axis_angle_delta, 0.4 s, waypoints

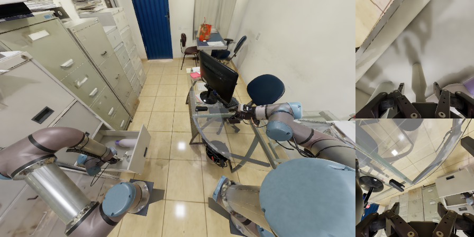R 516 -218 227, 38 67 -64, -87 50 0, 87. L 253 730 -260, 32 -27 -91, 64 76 0, 70. Camera 57 26 771, 58 12 -80, 13 -99 -5

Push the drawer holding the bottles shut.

right gripper: 8.7
left position: -3.1 2.0 10.2; gripper: 7.0
